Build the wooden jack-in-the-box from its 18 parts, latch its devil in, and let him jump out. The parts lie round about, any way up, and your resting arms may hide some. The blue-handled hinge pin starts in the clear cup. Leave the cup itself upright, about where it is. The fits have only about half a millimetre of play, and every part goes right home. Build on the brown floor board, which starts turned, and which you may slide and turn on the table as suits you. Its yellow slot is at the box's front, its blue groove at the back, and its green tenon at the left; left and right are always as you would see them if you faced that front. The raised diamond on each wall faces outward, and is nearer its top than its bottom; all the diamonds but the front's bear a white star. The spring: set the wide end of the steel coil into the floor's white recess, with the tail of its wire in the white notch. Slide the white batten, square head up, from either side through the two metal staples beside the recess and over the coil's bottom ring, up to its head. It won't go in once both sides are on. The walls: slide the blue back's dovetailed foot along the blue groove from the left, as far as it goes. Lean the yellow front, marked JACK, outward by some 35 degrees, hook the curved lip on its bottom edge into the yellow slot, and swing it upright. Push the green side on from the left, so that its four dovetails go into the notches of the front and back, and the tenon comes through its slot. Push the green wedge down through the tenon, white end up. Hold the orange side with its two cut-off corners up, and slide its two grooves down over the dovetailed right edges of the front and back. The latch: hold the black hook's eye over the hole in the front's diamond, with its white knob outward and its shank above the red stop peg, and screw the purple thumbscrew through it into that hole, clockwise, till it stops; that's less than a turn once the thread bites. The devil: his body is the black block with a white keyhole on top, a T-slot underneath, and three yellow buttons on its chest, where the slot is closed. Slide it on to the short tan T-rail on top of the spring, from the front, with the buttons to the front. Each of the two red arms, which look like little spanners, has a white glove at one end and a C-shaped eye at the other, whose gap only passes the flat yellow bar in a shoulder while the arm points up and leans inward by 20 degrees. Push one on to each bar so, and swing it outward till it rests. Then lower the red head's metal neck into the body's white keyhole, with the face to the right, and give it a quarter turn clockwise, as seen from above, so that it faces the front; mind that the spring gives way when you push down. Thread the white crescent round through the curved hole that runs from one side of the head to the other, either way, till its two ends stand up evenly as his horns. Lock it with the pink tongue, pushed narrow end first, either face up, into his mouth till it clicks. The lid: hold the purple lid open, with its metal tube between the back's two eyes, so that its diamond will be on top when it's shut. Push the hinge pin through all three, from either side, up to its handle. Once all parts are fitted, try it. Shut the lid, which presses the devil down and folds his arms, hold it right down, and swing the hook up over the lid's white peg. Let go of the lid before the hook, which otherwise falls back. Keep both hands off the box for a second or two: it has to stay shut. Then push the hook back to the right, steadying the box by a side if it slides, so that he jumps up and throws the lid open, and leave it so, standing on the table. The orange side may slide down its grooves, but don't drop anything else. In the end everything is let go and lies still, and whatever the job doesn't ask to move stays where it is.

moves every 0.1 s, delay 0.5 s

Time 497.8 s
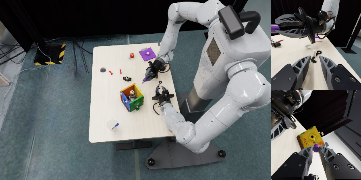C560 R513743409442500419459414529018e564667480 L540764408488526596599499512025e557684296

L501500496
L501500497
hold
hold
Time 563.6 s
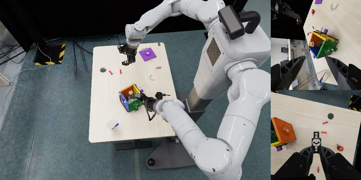C560 R488725430483599499473497596016e556653482 L500724361441559555555579474059e557638265

R498497492501481499490 L496506493506500502500
R500498491501481499490 L498503497
R501499490501482499490 L500503499
R502499489500482499490
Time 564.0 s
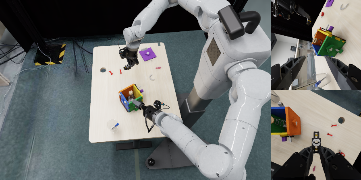C560 R490726425489599495448498585016e548636481 L496727356436541565549587494059e562644263

R502499489500482499490e487477485
R501499489499481499490e486473481
R499498492501481500490
R499499492500482500490
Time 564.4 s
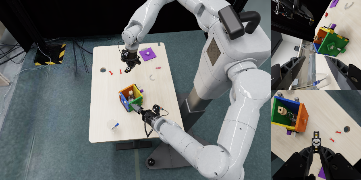C560 R490725421492599493426499568016e543627477 L494729354434534567547588501059e562647263

R501499489499481499490
R501500490499482499490e491486484
R501500489499482500490e491487484
R501499491499481500490
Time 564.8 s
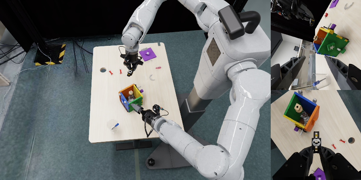C560 R492725415497599489411502545016e538621472 L494729354434534567547588501059e562647263

R501499490498481500490
R500500490498482501490
R501500489498482500490
R502500487497482500490
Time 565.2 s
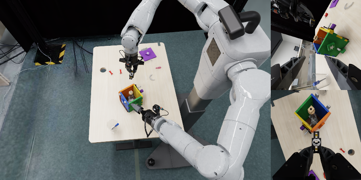C560 R493725410502599486402504520016e535616466 L494729354434534567547588501059e562647263

R501501486497482501490
R503503482497482501490
R503504476497482501490
R502505475497485500490
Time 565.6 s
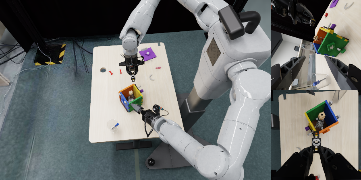C560 R493725406506598483400505493016e532614462 L494729354434534567547588501059e562647263

R501504477498488500490
R500504482498491501490
R500503486498493501490
R499503489499495501490
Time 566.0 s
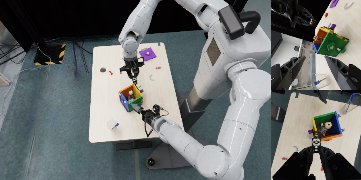C560 R495725399510598480406503467016e530613457 L494729354434534567547588501059e562647263

R498503490499496500490
R498503491499497500490
R497503494500498501490
R498502494500497501490
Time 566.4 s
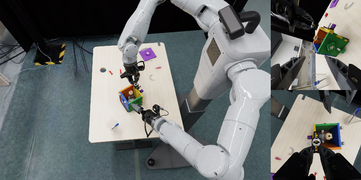C560 R495727391513597479412501452016e527615452 L494729354434534567547588501059e562647263

R498501494
R497502495
R497502495
R498502496
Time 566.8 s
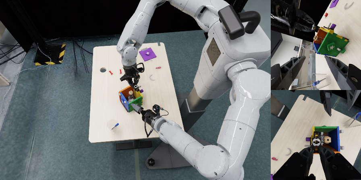C560 R495728388514597478414501448016e525616449 L494729354434534567547588501059e562647263

R499501497
R499500498
R499499498
R500499498
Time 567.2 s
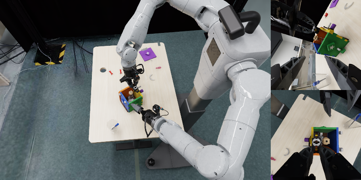C560 R494729387514597478415500447016e524617448 L494729354434534567547588501059e562647263

R500499498
R500499498
R499499498
R499499498
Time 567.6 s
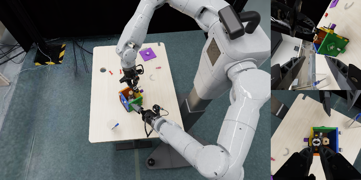C560 R494729386514597478416500446016e524617447 L494729354434534567547588501059e562647263

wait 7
R500501500500501500490
R499501499500503501490
hold
hold
hold
hold
R499500500
R498500499
R497500499
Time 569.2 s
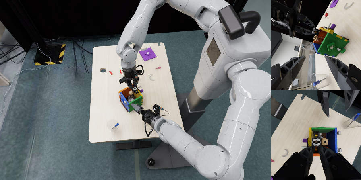C560 R493729385512597478415499448016e524617447 L494729354434534567547588501059e562647263

R498500498
R498500498
R498500498
R498500498
R497501497
R497501497500500499490
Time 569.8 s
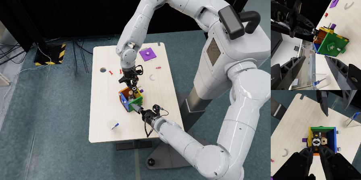C560 R492729385512597478414499449016e524617447 L494729354434534567547588501059e562647263

R497500497
R497500497501499499490
R497500497
R496500497
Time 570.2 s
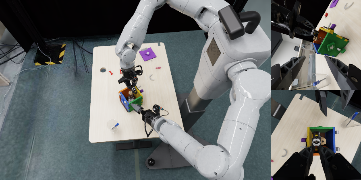C560 R491729385512597478414499449016e524618446 L494729354434534567547588501059e562647263

R496500497
R497501497500500499490
R497501497
R497500497
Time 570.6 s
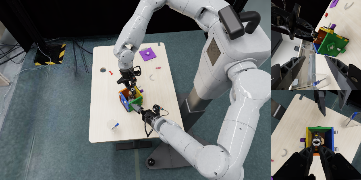C560 R490729384513597479414501449016e523618444 L494729354434534567547588501059e562647263

R497500497
R497500497501500499490
R497501497
R497501498
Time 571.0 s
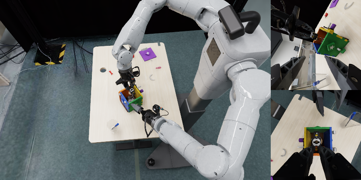C560 R488729383514597479414501449016e522619443 L494729354434534567547588501059e562647263

R499500499
R500500500
hold
hold
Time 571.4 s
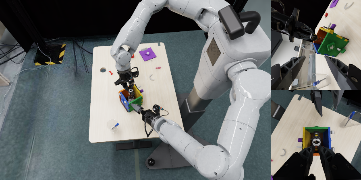C560 R487729382515597480414502449016e522620441 L494729354434534567547588501059e562647263

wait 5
R501501500500500500514
R501501500500500500512
R500500500500500500510
hold
hold
hold
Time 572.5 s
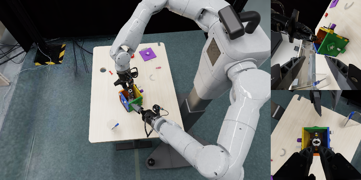C560 R487729382515597480414502449016e521620440 L494729354434534567547588501059e562647263

hold
hold
hold
hold
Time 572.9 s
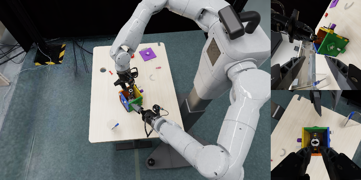C560 R487729382515597480414502449027e522620440 L494729354434534567547588501059e562647263

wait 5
R499494501
R498488503
R497476504
R497467504
R496463501
R497463500
R498478499
R498491499
hold
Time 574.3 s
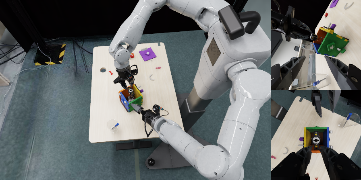C560 R487723383516597480414503448027e523617442 L494729354434534567547588501060e562647263

hold
R492508509500503501500e499507503
R471532536501510503500e497523511
R452563577505518505500e497543520
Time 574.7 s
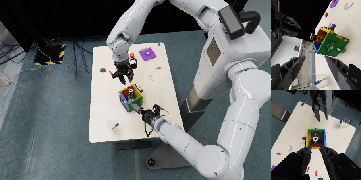C560 R485712383515597480414502448027e525611444 L494729354434534567547588501060e562647263

R454587619511523505500e501557527
R479559583508514501500e502537518
R494557591509513501500e506535517
R496557604512513503500e509536519
R509551601513512500500e510532518
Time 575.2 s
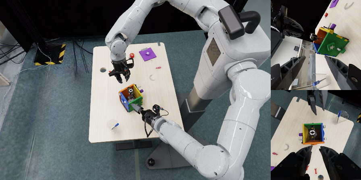C560 R477720392509598480410499456027e525616447 L494729354434534567547588501060e562647263

R508523543506505499500e505515508
R502506509
R500500500
hold
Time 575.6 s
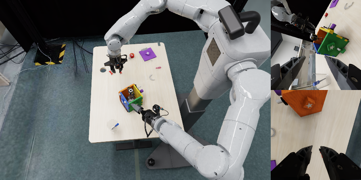C560 R466745431500600492403498476027e525631454 L494729354434534567547588501060e562647263

hold
hold
hold
hold
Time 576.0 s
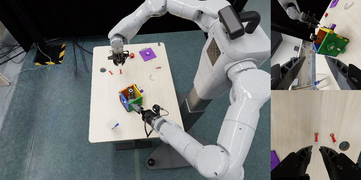C560 R468754449500600500401501484027e528639458 L494729354434534567547588501060e562647263

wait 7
R499507500
R499514500
R501520498499499500500
R502520498
R502517499
R501512498
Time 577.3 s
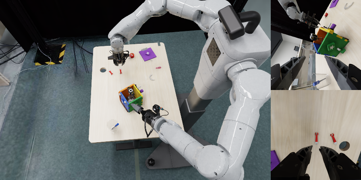C560 R468754450500600500401500484027e528639458 L494729354434534567547588501060e562647263

R500510498
R500509498
R501508498
R501507498
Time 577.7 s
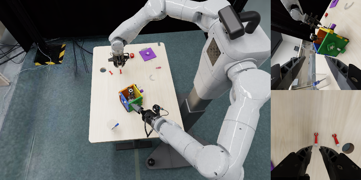C560 R468761450500600500401500483027e527644455 L494729354434534567547588501060e562647263

R501506498
R500506498
R500506498
R501506498
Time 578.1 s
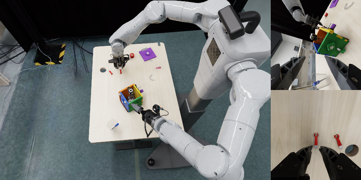C560 R468765450500600500401500483027e527647453 L494729354434534567547588501060e562647263

R501504498
R501502497500499500474
R500501497500499500474
R501501498500500500486
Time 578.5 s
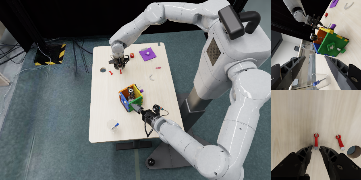C560 R468767450500600500401500483027e527649452 L494729354434534567547588501060e562647263

R500500500500500500490
R501500500500500499490
R501501500500500499490
hold
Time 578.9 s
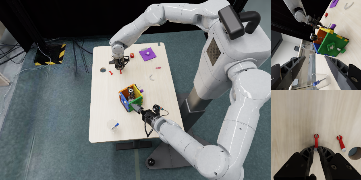C560 R468768450500600500401500483013e527650452 L494729354434534567547588501060e562647263

R501501497
R501500498
R501500498
R501501498
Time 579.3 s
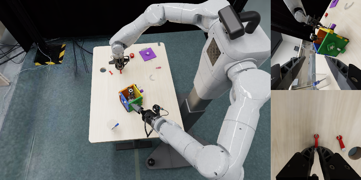C560 R468768450500600500401500483011e527650451 L494729354434534567547588501060e562647263

hold
hold
R500496499 L497497501
R500491499 L495494503
R500478500500499501490 L492491506500499500500
